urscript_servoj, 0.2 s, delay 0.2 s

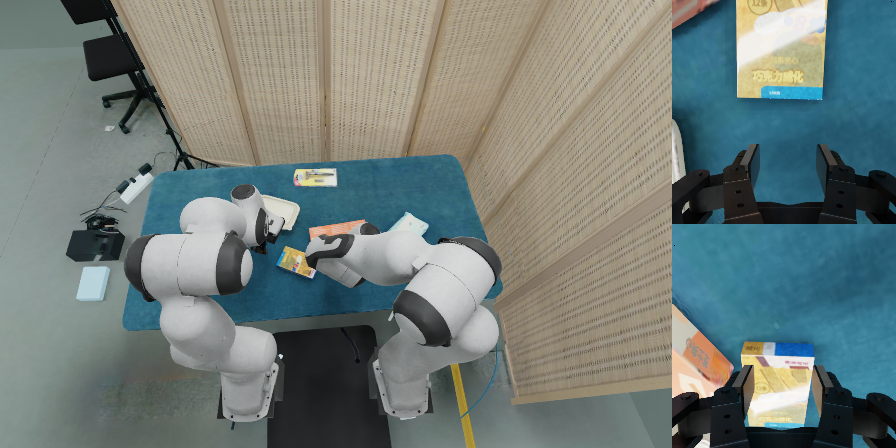R joints 30 -7 12 -163 67 168 42, 322 -15 119, 14 34 -93, -94 35 -1, 42. L joints -7 0 3 -153 -8 152 69, 412 211 102, -2 -6 -100, -93 36 -1, 42. Camera -187 -4 1255, 51 -3 -86, -3 -100 2
servoj([0.5231, -0.1307, 0.2035, -2.8467, 1.1765, 2.9373, 0.7355]) # right
rq_move(128) # right
servoj([-0.1208, 0.0063, 0.0449, -2.6709, -0.1464, 2.6575, 1.2030]) # left
rq_move(128) # left

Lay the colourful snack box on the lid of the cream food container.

servoj([0.5455, 0.1062, 0.1940, -2.6959, 1.5783, 2.9947, 0.3541]) # right
rq_move(127) # right
servoj([-0.1327, 0.1269, 0.0298, -2.6381, -0.2198, 2.7326, 1.2748]) # left
rq_move(127) # left
